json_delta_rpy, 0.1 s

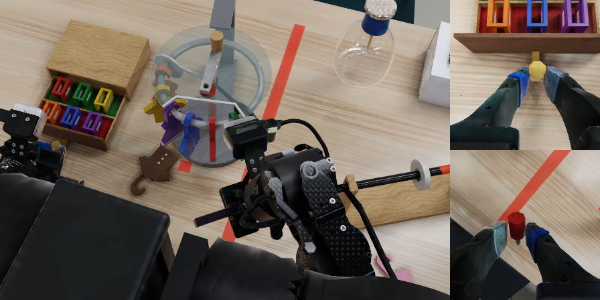R 206 -21 114, 14 28 -95, 64 -76 -13, 16. L 245 296 24, 74 2 -67, 3 -100 0, 15. Camera -49 -77 800, 43 14 -89, 31 -95 0

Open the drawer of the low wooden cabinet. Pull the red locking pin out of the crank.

{"right": {"position": {"x": -5.3, "y": -3.8, "z": -8.6}, "rotation": {"roll": -2.0, "pitch": 1.0, "yaw": 0.0}, "grip": 0.00}, "left": {"grip": 0.00}}
